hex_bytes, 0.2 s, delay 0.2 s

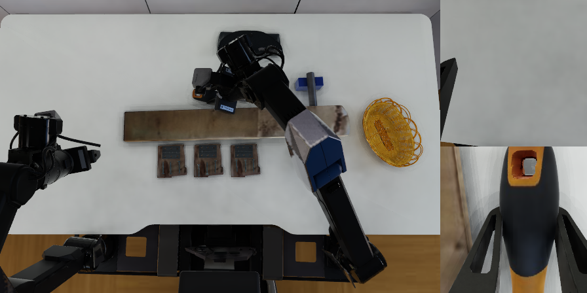R -25 809 250, -57 82 9, 14 -1 99, 33. L -324 720 79, -4 97 25, 98 0 18, 94. Camera 840, 0 99 14, 100 0 0

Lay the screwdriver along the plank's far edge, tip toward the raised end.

7FD7FC804800800800CC380080080080080080006A
